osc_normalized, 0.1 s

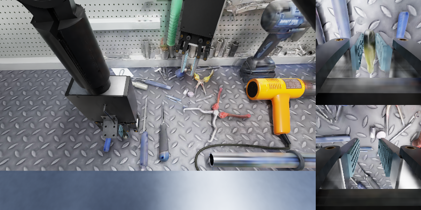R 492 -96 102, -22 10 -97, -45 -89 1, 27. L 285 91 65, 8 0 -100, 3 100 0, 18. Base. Head 0 55. Camera 112 0 439, 57 1 -82, 0 -100 -1

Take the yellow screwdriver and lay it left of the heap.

[-0.002, 0.005, -0.032, -0.002, -0.006, -0.005, 0.34, -0.039, 0.015, -0.014, 0.013, 0.001, 0.000, 1.00, 0.000, 0.000, 0.000, 0.000, 0.000]
